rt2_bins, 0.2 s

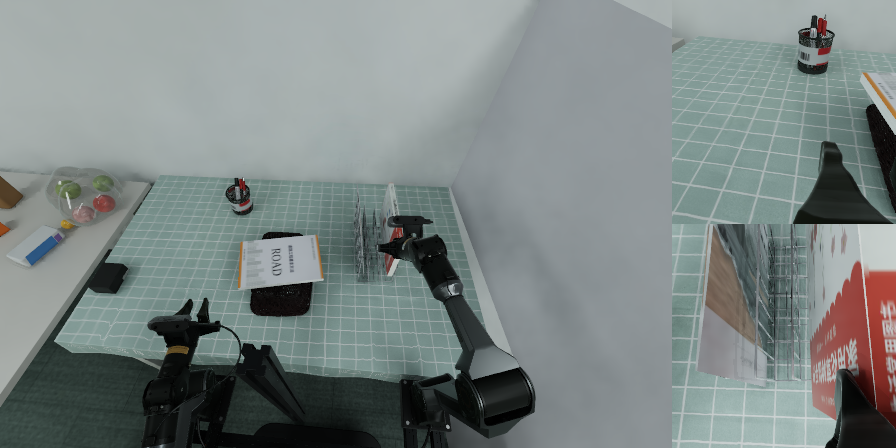R 338 -223 239, 59 4 -80, 3 -100 -3, 15. L 178 317 170, 96 11 -24, 11 -99 -1, 33. Camera -113 -39 904, 62 0 -79, 3 -100 3

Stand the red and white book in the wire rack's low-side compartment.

0 129 125 115 131 129 127 255 128 128 128 128 128 128 169
